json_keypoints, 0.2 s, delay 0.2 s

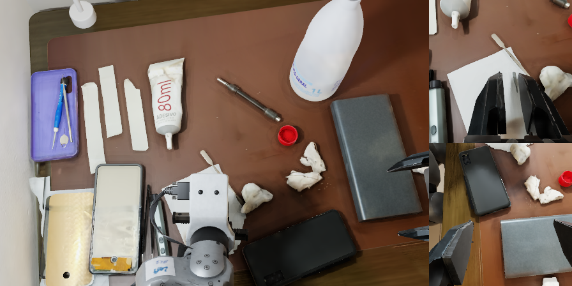R 170 -240 113, 12 69 -71, 99 -14 3, 79. L 243 2 48, 71 -19 -68, -23 -97 4, 15. Camera 105 29 712, 31 -7 -95, -21 -98 0
{"right": {"points": [156.0, -323.1, 198.3, 121.5, -233.2, 111.3, 219.1, -247.5, 113.8]}, "left": {"points": [157.8, 24.2, 130.3, 238.7, -15.3, 49.0, 246.5, 18.5, 47.8]}}

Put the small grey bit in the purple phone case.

{"right": {"points": [155.9, -323.0, 198.1, 121.0, -233.0, 111.2, 219.7, -247.5, 113.8]}, "left": {"points": [152.4, 21.4, 129.7, 232.8, -19.1, 48.5, 240.6, 13.8, 47.0]}}
